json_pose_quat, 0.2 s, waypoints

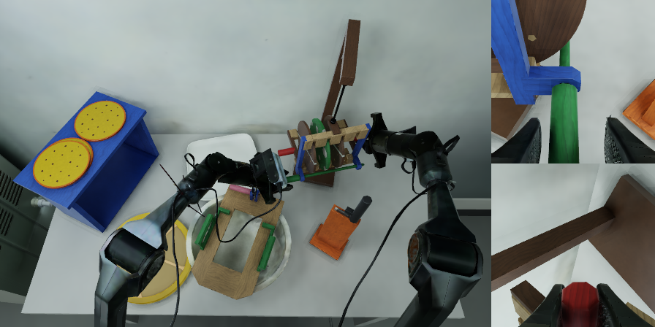R 531 -311 192, 63 38 -68, -67 -16 -72, 17. L 406 -99 173, 16 -81 -56, -98 -20 0, 35. Camera -2 -11 944, 51 2 -86, 0 -100 -2
{"right": {"position": [0.531, -0.311, 0.192], "rotation": [0.368, -0.745, 0.533, -0.162], "gripper": 0.017}, "left": {"position": [0.406, -0.099, 0.173], "rotation": [0.297, 0.681, -0.560, 0.365], "gripper": 0.035}}

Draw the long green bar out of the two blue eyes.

{"right": {"rotation": [0.367, -0.745, 0.532, -0.165], "gripper": 0.000}, "left": {"position": [0.411, -0.106, 0.165], "rotation": [0.295, 0.682, -0.560, 0.367], "gripper": 0.036}}
